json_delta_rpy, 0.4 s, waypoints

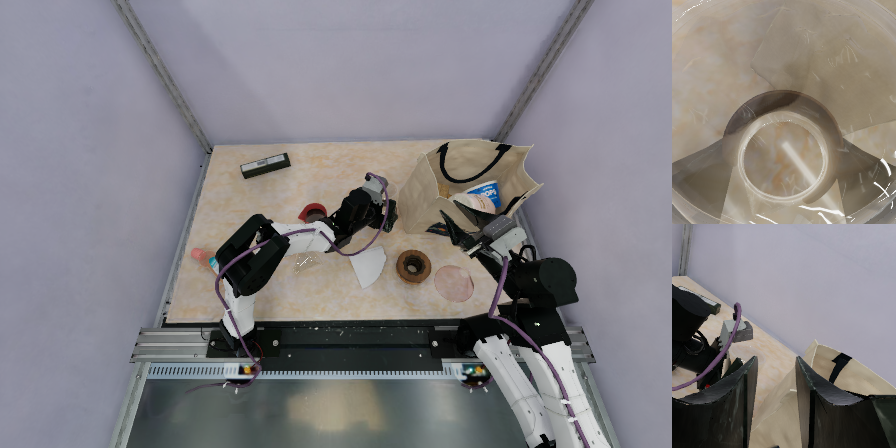R 214 -198 351, 77 58 26, 47 -79 39, 30. L 374 -104 96, 66 -66 -35, -62 -75 25, 76. Camera -106 20 854, 50 3 -87, 1 -100 -3

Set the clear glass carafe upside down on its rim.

{"right": {"position": {"x": 6.9, "y": 0.9, "z": -22.3}, "rotation": {"roll": -0.5, "pitch": 4.0, "yaw": 0.0}, "grip": 0.35}, "left": {"position": {"x": 9.8, "y": 8.2, "z": -26.1}, "rotation": {"roll": 7.5, "pitch": -13.0, "yaw": -0.1}, "grip": 0.40}}
